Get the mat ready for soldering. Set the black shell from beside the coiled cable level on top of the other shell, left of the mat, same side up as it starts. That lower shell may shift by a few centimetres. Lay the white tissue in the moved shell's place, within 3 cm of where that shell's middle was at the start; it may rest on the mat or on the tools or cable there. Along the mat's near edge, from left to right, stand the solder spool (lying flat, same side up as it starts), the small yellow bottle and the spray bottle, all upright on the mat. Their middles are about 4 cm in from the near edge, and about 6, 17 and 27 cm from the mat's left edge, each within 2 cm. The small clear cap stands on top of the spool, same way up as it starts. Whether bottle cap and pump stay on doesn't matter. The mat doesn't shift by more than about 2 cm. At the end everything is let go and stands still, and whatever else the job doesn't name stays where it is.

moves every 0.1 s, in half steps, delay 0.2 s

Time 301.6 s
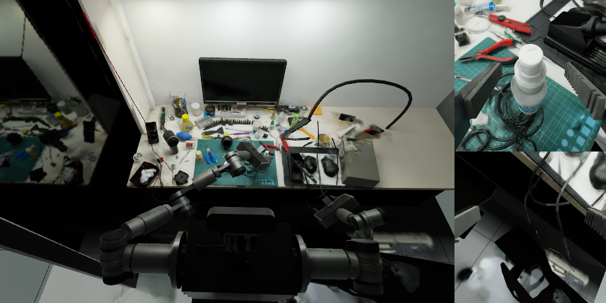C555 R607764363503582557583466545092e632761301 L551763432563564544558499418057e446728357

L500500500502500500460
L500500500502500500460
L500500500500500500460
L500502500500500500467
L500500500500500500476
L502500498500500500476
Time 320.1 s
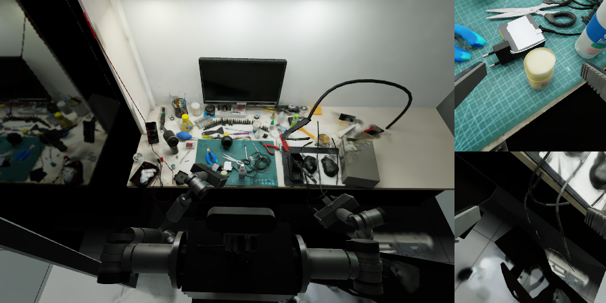C555 R607764363503582557583466545092e632761301 L488773413537577553582501442085e428761332

L447446475498494502500
L463460482
L475474489500496500500
L488486493
L498496498
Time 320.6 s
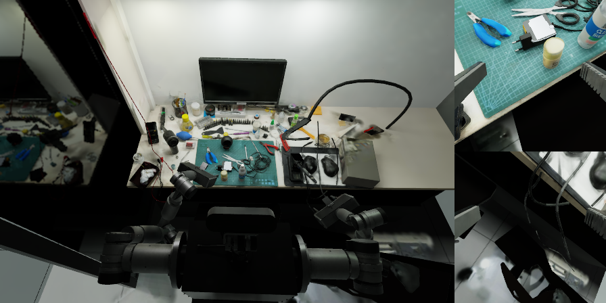C555 R607764363503582557583466545092e632761301 L475759406533578553584500446085e428758336

hold
hold
L486506503498498500500e492500500
L449524513492492502500e472504503
L401544523486484507500e446506505
L355556527484476509500e422508502
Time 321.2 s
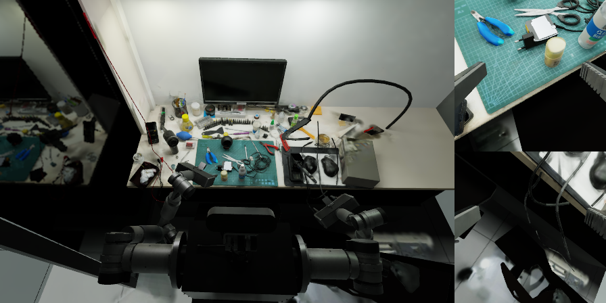C555 R607764363503582557583466545092e632761301 L473759406533578553585499448085e426758336

L319556525482470509500e404506499
L293544520482464509500e392498497
L278526511486462507500e388492494
L280504503490460504500e389484489
L293484494494462502500e395478489
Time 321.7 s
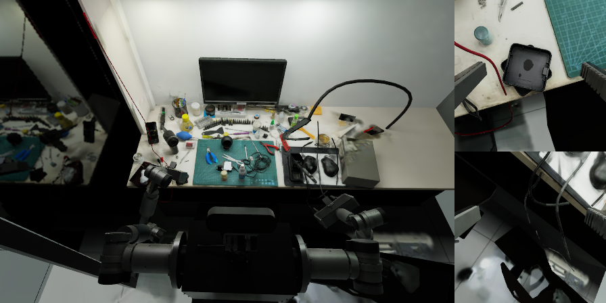C555 R607764363503582557583466545092e632761301 L428772412514587546596499472085e404758337

L315468487500466500500e407474487
L353462485502474500500e425476486
L387464486504480502500e443478489
L435476491504488502500e468486492
L476492495e486494497
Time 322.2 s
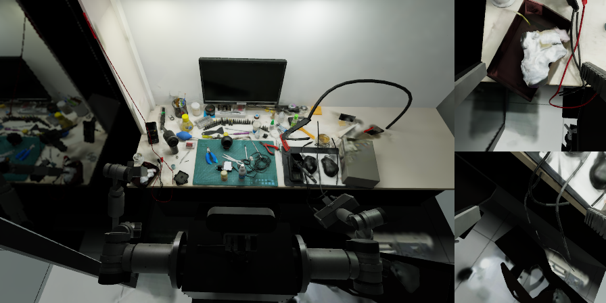C555 R607764363503582557583466545092e632761301 L381766410499589546600500503085e381753334

L496498498
hold
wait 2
L501502512e496496504
L506508544500496498500e491486512
L510516580502492496500e481474523
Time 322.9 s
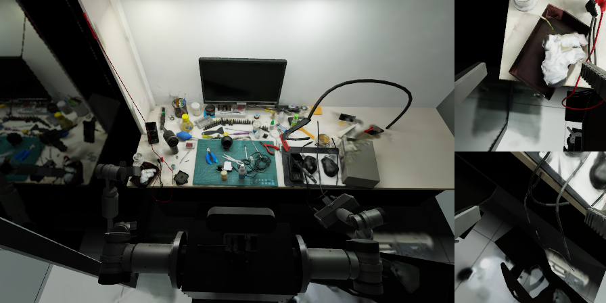C555 R607764363503582557583466545092e632761301 L375764410497588547600500506085e377751334

L507526604504490498500e475464529
L500538614504486500500e472458531
L487548611502484500500e470452534
L473550597504482502500e472452531
L462546578504482506500e475456523
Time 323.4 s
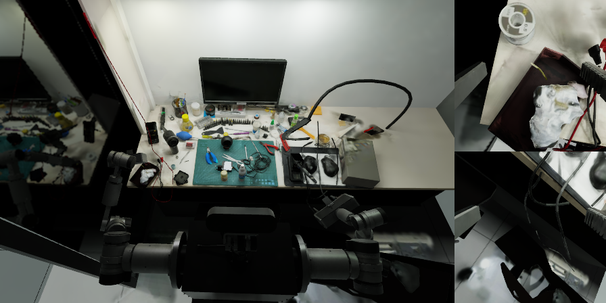C555 R607764363503582557583466545092e632761301 L376772433494588548599498516085e372744339

L461538554504486506500e481464519
L474520531504492502500e488480509
L487508511e496490504
L496500504
hold
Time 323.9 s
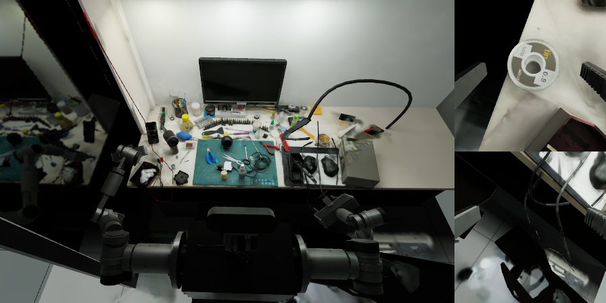C555 R607764363503582557583466545092e632761301 L369782448486586549596500528085e366735344

hold
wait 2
L502506502
L502512506
L500514506
L500514506
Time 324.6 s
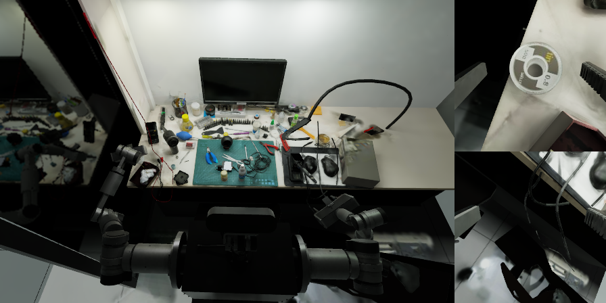C555 R607764363503582557583466545092e632761301 L368783449486586549596500528085e366735344

L500512506500498502500
L500510506
L500508504
L500506502
L500508502
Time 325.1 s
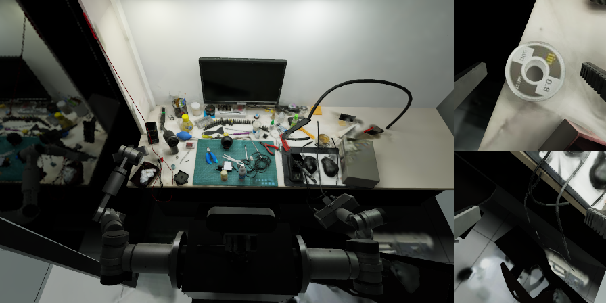C555 R607764363503582557583466545092e632761301 L368786450485586549596501529085e368736345

L500508502
L500506502
L500506502
L498506502
L500506502
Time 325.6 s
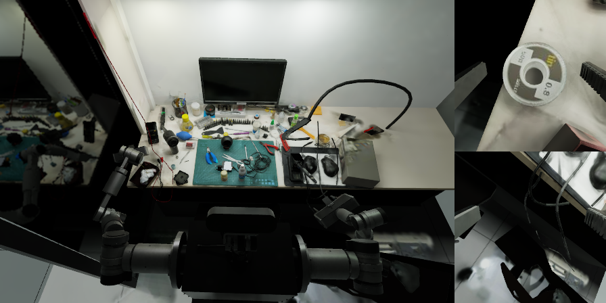C555 R607764363503582557583466545092e632761301 L368787451485586549596500529085e368736345

L500504502
L500504500
L498504500
L500506502
L500506502
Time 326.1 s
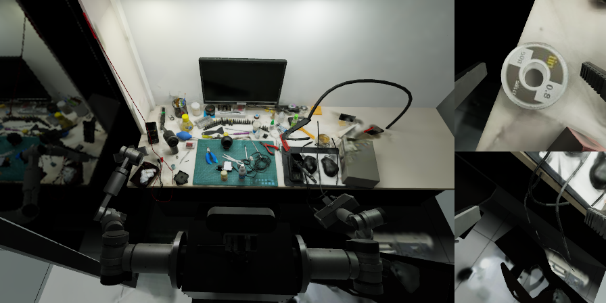C555 R607764363503582557583466545092e632761301 L368788452485586549596500529085e369736345

L500506502
L500504502
L500504500
L498504500
hold
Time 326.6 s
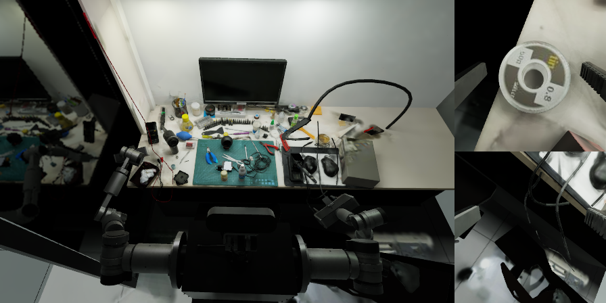C555 R607764363503582557583466545092e632761301 L368790452485586549596500530085e369736345

hold
hold
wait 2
L500502500498500500460
L500500500498500500460
L502500502500500500460
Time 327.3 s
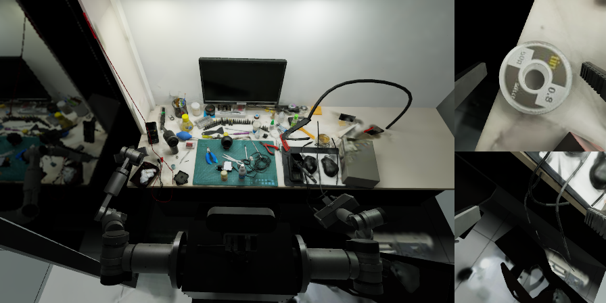C555 R607764363503582557583466545092e632761301 L367791452484586549596501530075e369737345

L500500500500500500460
L500500500500500500460
L500500500500500500460
L500500500500500500460
L500484500
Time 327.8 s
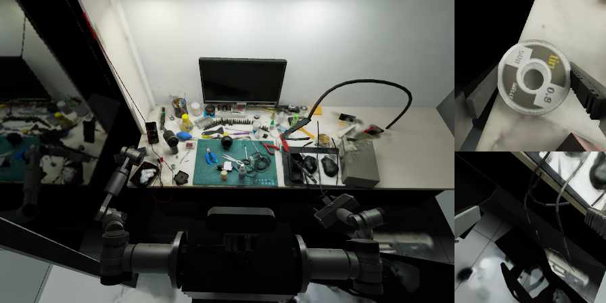C555 R607764363503582557583466545092e632761301 L367791452484586549596501530054e369736346

L500466500
L500438500
L500416500
L511414475
L520420451
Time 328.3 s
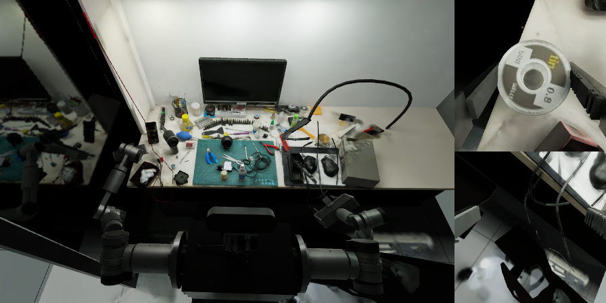C555 R607764363503582557583466545092e632761301 L369782452485586548596500529054e368734347

L525434433
L528446425
L530448420
L530446420
L530444422
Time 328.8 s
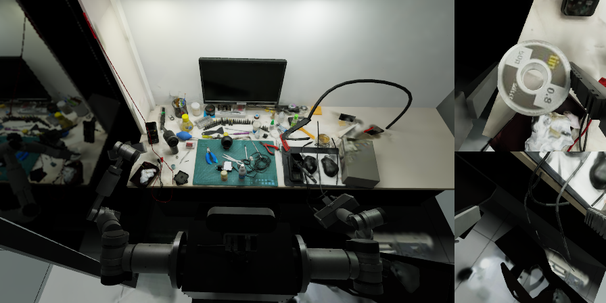C555 R607764363503582557583466545092e632761301 L376761435485586549596500529054e363732344

L530444422
L530446422
L530444422
L529446429
L529448433
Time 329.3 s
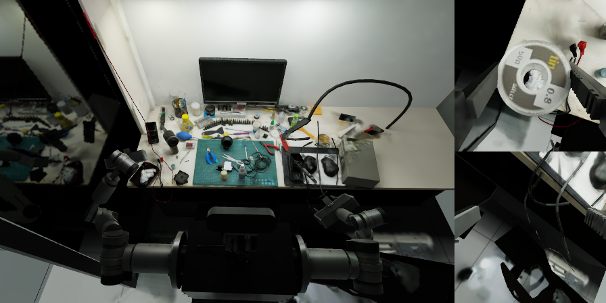C555 R607764363503582557583466545092e632761301 L383748416484586549596501529054e362731344

L522460449
L516472467
L509486484
L502496496e492494498
Le490496494
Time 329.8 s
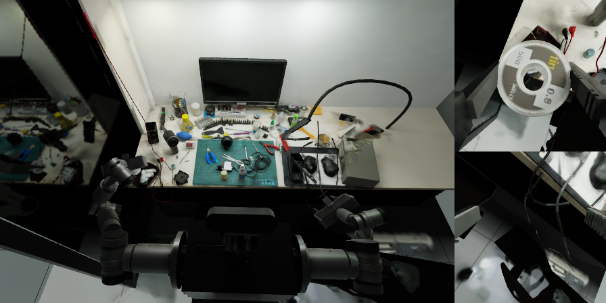C555 R607764363503582557583466545092e632761301 L388737402484586549596501529054e365728349

hold
hold
hold
L510508507500502498490e502504500
L539528524496510496490e514514503
L578556542494520496490e530526507
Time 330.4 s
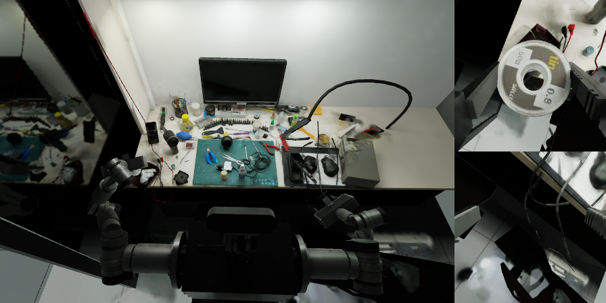C555 R607764363503582557583466545092e632761301 L389737402485586549596501529054e366728349

L615580554494528496490e546540508
L641600557494532496490e558548507
L663614552496538496490e566552503
L674618539500542498490e568552499
L677614525504542500490e570550495
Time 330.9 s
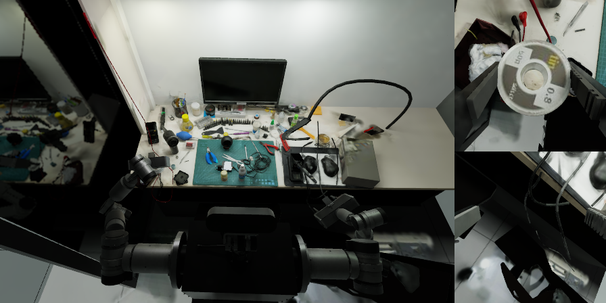C555 R607764363503582557583466545092e632761301 L416756414499588547600498506054e376736351

L669602510506542502490e568544493
L652582495508540502490e560536491
L620560488508530500490e546526490
L572534490504518500490e528516493
L526512497502508500490e512506497
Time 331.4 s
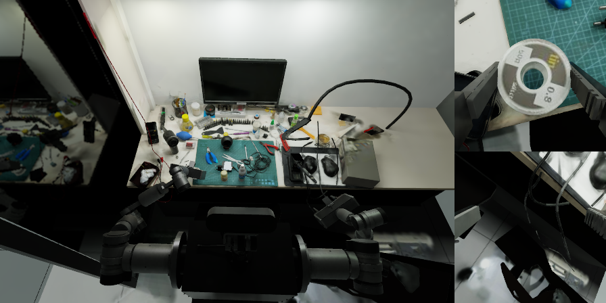C555 R607764363503582557583466545092e632761301 L458783418515586548595500470054e392746350

L504502500
hold
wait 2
L502504500
L504506502
L504508502
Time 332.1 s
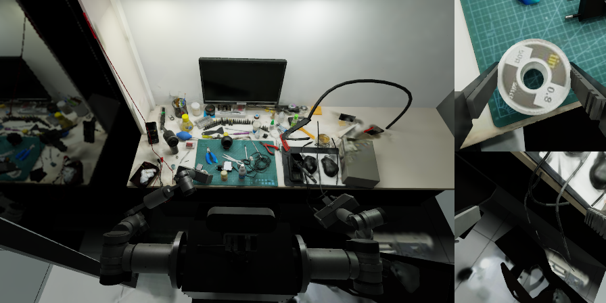C555 R607764363503582557583466545092e632761301 L465786417519586548593500464054e396749348

L502508500e521518487
L502506500e525520485
L504506500
L502504502
L500504500
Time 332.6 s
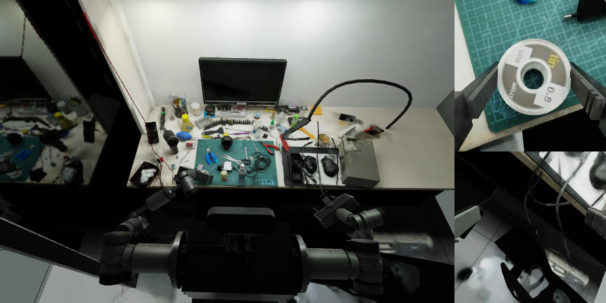C555 R607764363503582557583466545092e632761301 L466787418519585548593500464054e398751346

L500504500e514510491
L500504500e518512491
L502506500
L500506500
L500504500
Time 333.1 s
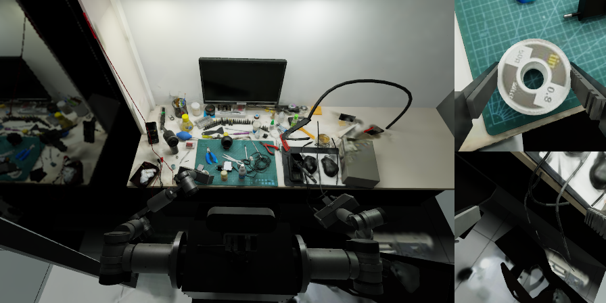C555 R607764363503582557583466545092e632761301 L466788418519585549593500464054e400753345

L502504500
L500504500
L500504500
L500504500e514508493
Le514508493
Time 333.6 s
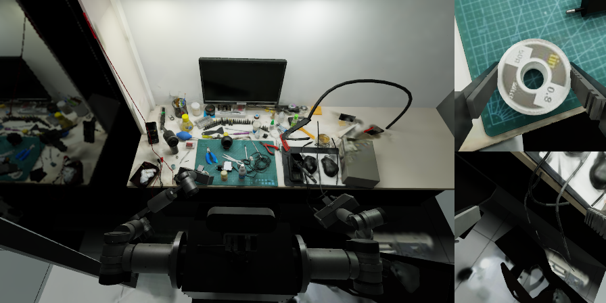C555 R607764363503582557583466545092e632761301 L466789418519586548593500464054e400753344

hold
hold
hold
L500502500498498500518
L500502500498498500518
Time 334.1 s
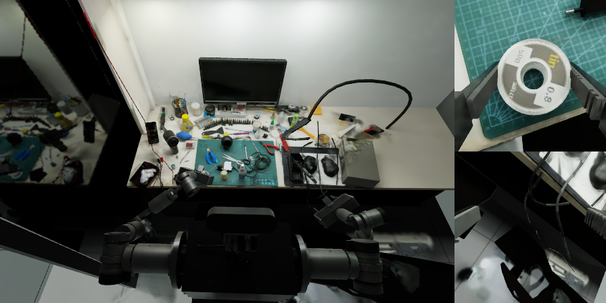C555 R607764363503582557583466545092e632761301 L466790418519585549593500464054e401755343

L500500500500500500514
hold
hold
hold
hold
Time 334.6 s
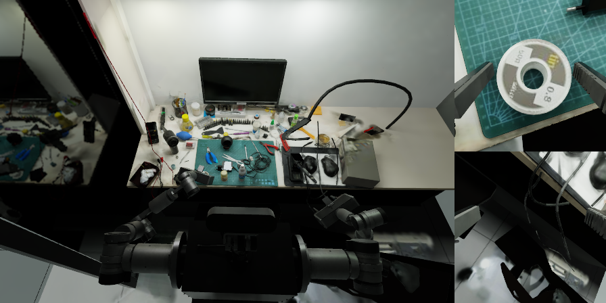C555 R607764363503582557583466545092e632761301 L466790418518586548593500464071e402754343

L498484496
L496468494
L490456498502492500500
L482454501502484502500
L478460507504476504500
L477466511506470502500
L477468511506468502500
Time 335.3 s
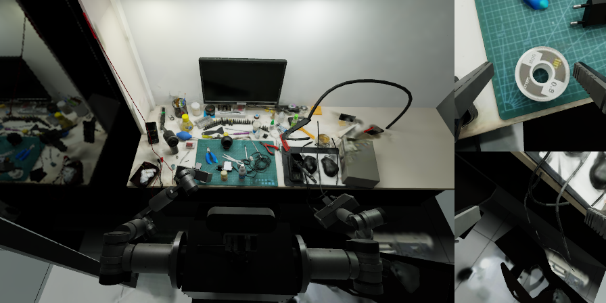C555 R607764363503582557583466545092e632761301 L462782418513586550596501472071e404753346

L475470513506468504500
L475468515506468504500
L475468515506468504500e542492508
L477470513506470502500e540492506
L479474511504472502500
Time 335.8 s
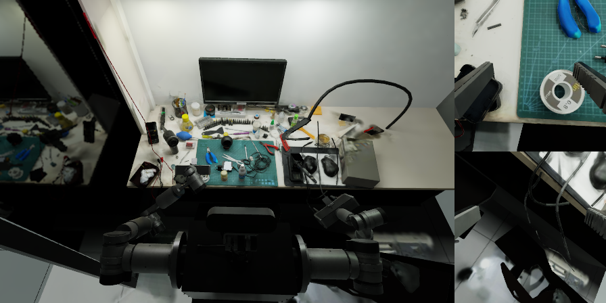C555 R607764363503582557583466545092e632761301 L456773421495583556600505502071e412751349

L482480509504480502500
L488484507504486502500
L494492504502492500500
hold
hold
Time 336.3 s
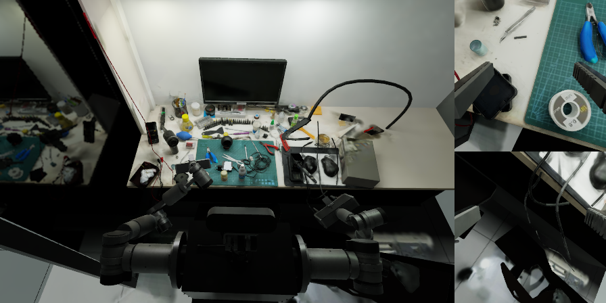C555 R607764363503582557583466545092e632761301 L451768424482580557597506522071e419749351

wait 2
L498502502e502498502
L494504508500492500500e506496504
L489506517500484500500e512490507
L483506527502478500500e517486511
L480510533502470500500e519482513
L476512535502466500500e525480515
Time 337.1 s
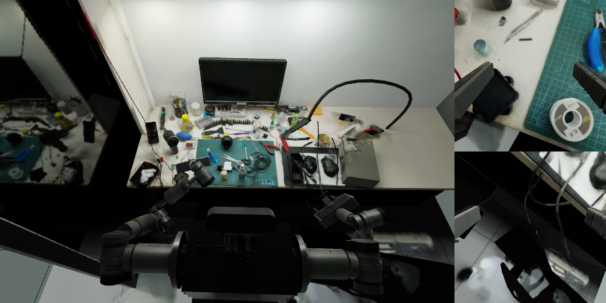C555 R607764363503582557583466545092e632761301 L449769426477580555595506531071e421747352

L472512535504464500500e527478515
L468514534506460500500e527476515
L465516530506458500500e531472517
L463518526504458502500e533470516
L467518522504460504500e535468514
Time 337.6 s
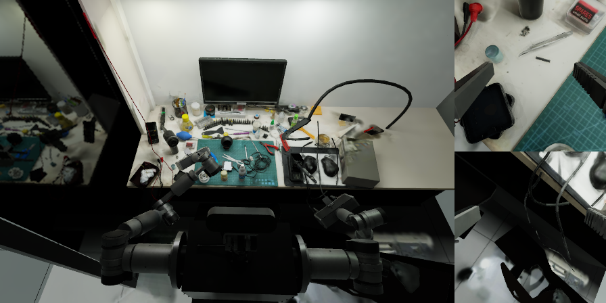C555 R607764363503582557583466545092e632761301 L441773435459578547579504562071e427742355

L469518514506462504500e533468512
L468518506506464506500e529470511
L470518501506468506500e529468511
L476518497506472506500e528470509
L480516493504474508500e528470507
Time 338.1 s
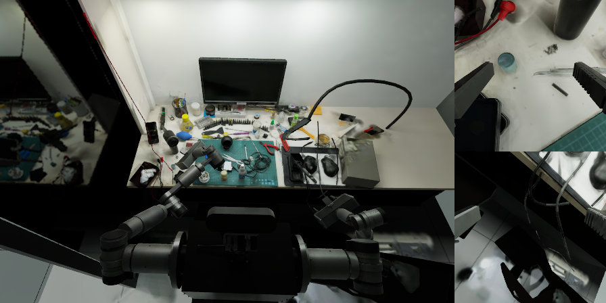C555 R607764363503582557583466545092e632761301 L431779438441574532551503586071e435733359

L484514491504478508500e526470507
L487510489504482506500e520478503
L487508489504486504500e514484501
L492506492502492504500e510490502
L496504496e508492502
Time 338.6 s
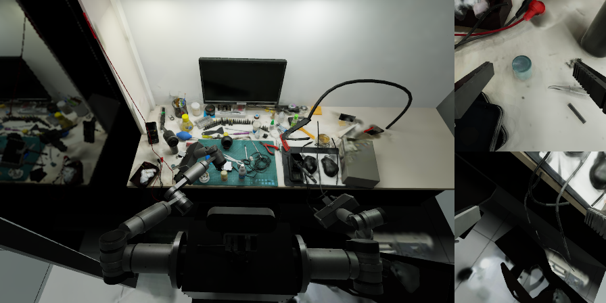C555 R607764363503582557583466545092e632761301 L426783436431569522531501595071e442727360

Le504496500
hold
hold
hold
hold
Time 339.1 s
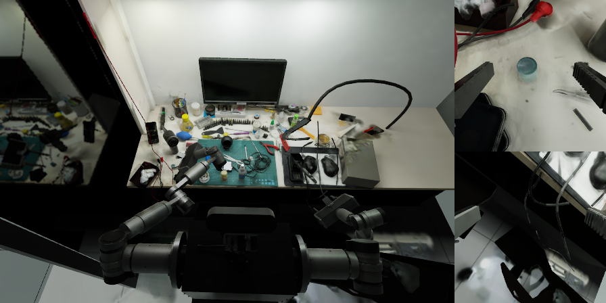C555 R607764363503582557583466545092e632761301 L425783435430568520529501596071e443726360

L496506498500498500473
L492512498500498500473
L492512500500500500482
L492512500500500500494
L492512498
L494508500
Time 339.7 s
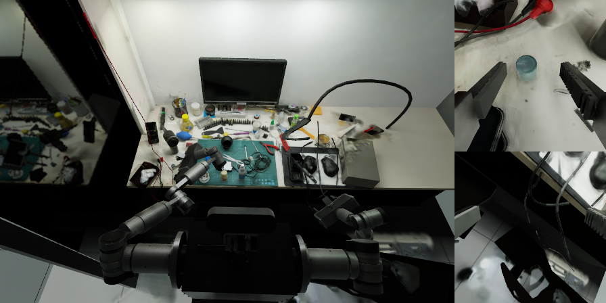C555 R607764363503582557583466545092e632761301 L424785435430568520529501596047e443726360

L494506500
L496506500
L494508498
L494506500
L496506500
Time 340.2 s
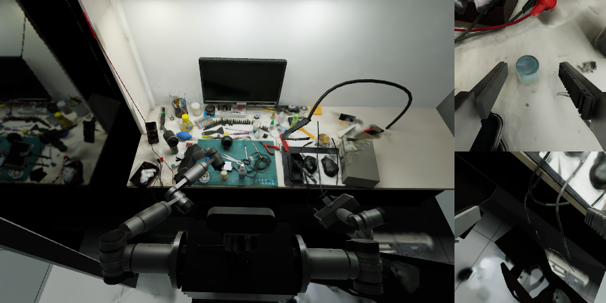C555 R607764363503582557583466545092e632761301 L423787435430568520528501596046e442727360

L498506500
L496504500
L496504500
L496504498
L498504500
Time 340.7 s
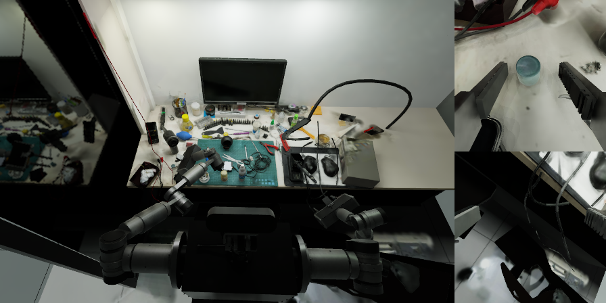C555 R607764363503582557583466545092e632761301 L422788435430568520528501596046e441728360

L496504500
L496504500
L496504498
L498504500
L498504500
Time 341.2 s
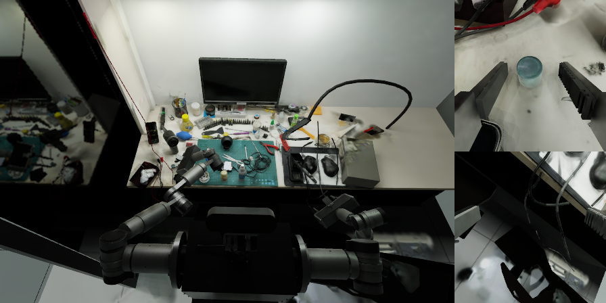C555 R607764363503582557583466545092e632761301 L421790435430568520528500596046e440729360

L498504500
L496504498
hold
hold
hold
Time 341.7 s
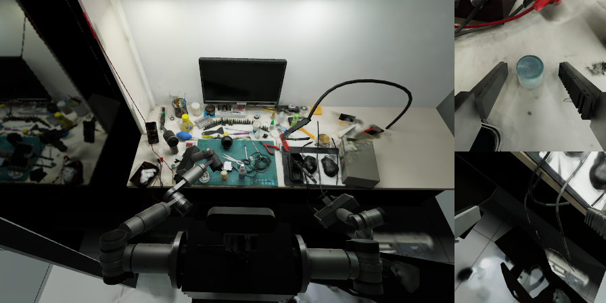C555 R607764363503582557583466545092e632761301 L420791435430568520528500596046e440729359

hold
L500500500502498500460
L500500500502498500460
L500500502500500500465
L500500500500500500478
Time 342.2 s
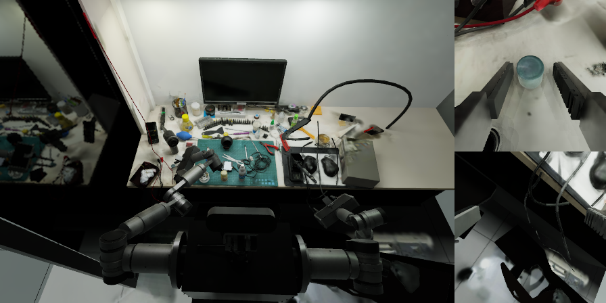C555 R607764363503582557583466545092e632761301 L420791435430568521528500596029e440729359

L500500500500500500480
L502500500500500500480
L500500500500500500480
L500484500
L502466500
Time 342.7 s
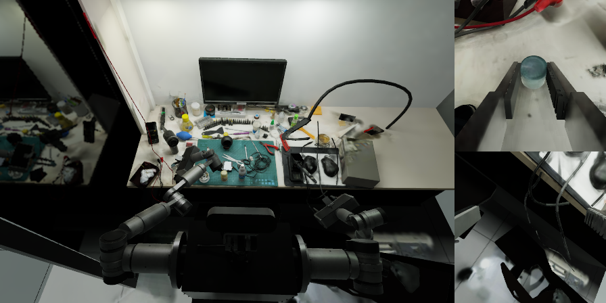C555 R607764363503582557583466545092e632761301 L420791435430568520528500596022e440730359

L510456496500508500490
L516454493500518500490
L521464487500526500490
L525470487500530500490
L527474485500532500490
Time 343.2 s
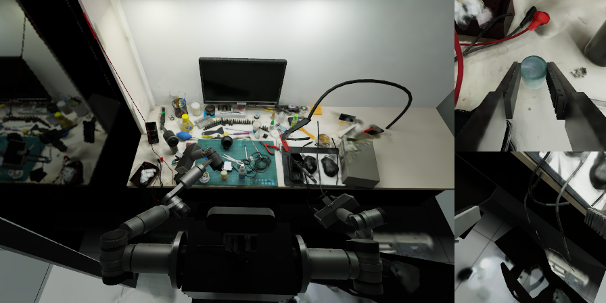C555 R607764363503582557583466545092e632761301 L424780435433569529540499592022e436736356

L527474485500532500490
L527474487498532502490
L529472487500534502490
L527474487500532500490
L525476487500528500490
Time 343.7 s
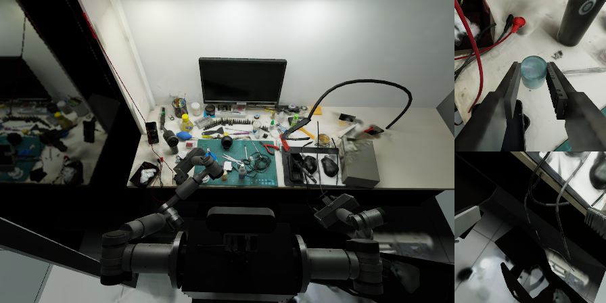C555 R607764363503582557583466545092e632761301 L432771431445568549566499575022e430746350

L520480491500520500490
L514488493500516500490
L506494498500508500490
hold
hold
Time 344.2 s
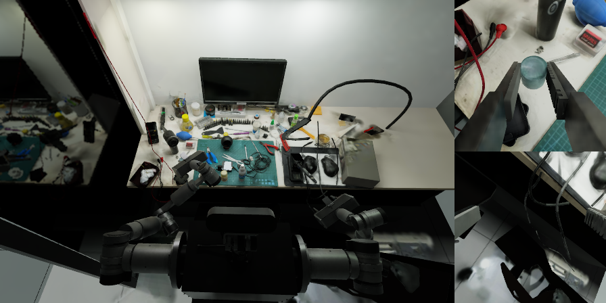C555 R607764363503582557583466545092e632761301 L436766429455568558578499563022e425750348

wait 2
L504502508500508500490e490502500
L513508525502526502490e462508500
L530514539504548504490e426512498
L550520534504568504490e396512495
L569526509502580504490e377508488
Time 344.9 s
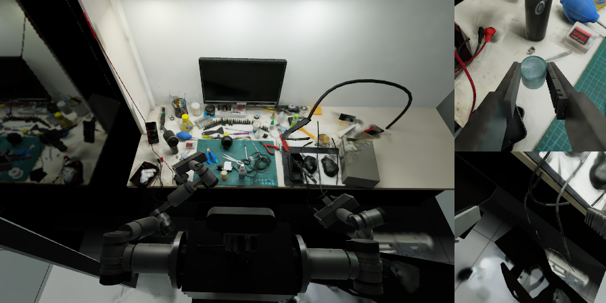C555 R607764363503582557583466545092e632761301 L439768433462567564586499551022e419751348

L581534474500586504490e371498482
L585540438496582504490e375488480
L576540414494574502490e391480479
L558530413494558498490e415480480
L531520438494534498490e449486486
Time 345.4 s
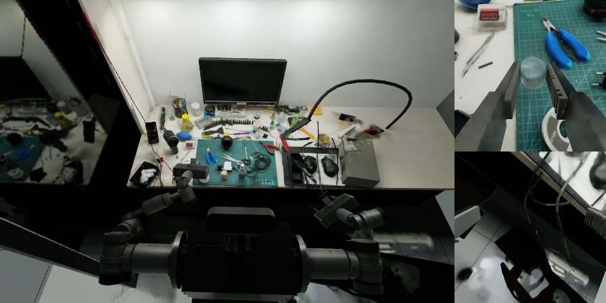C555 R607764363503582557583466545092e632761301 L459775427514566574598502480022e391751345

L511508475498512500490e482494497
L502502496
hold
hold
hold
